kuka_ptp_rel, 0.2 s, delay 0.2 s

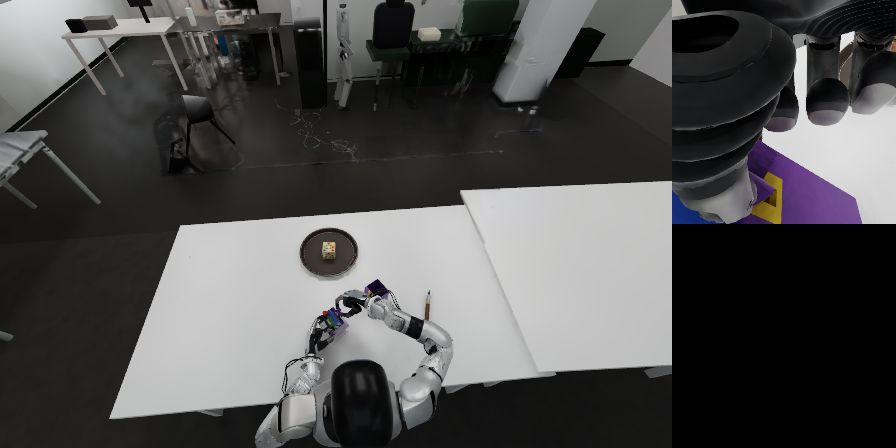R joints -53 -50 58 -16 17 27 19, 297 19 140, -33 57 -75, -85 -53 -3, 25, tips -7 -82 131, -8 -119 131, 4 -79 86, 19 -84 84, 33 -87 74. L joints 15 31 -38 -26 -4 18 37, 267 68 69, 52 -82 -26, 85 52 5, 70, tips -18 58 138, -20 143 132, -1 79 85, 14 83 83, 28 83 77. Camera -73 42 1062, 64 -2 -77, -6 -100 -2

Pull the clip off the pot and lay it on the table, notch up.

R: PTP_REL {A1 1.14, A2 0.47, A3 -0.48, A4 3.91, A5 0.55, A6 -4.61, A7 1.08}
R: GRIP(0.0)
L: PTP_REL {A1 0.02, A2 0.16, A3 0.09, A4 0.29, A5 -0.03, A6 -0.28, A7 -0.09}
L: GRIP(27.2)
